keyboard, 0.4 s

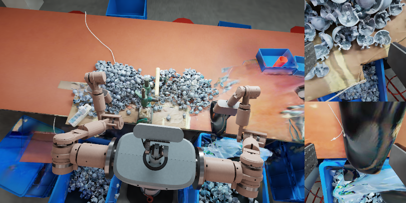R 497 1136 520, 0 100 -1, 99 -1 -14, 82. L -309 1143 619, 10 99 4, 92 -8 -39, 82. Camera 1259, 2 87 49, 100 -2 0

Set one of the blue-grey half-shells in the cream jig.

L> d67 f10 w5 i9 e34 l10 x1
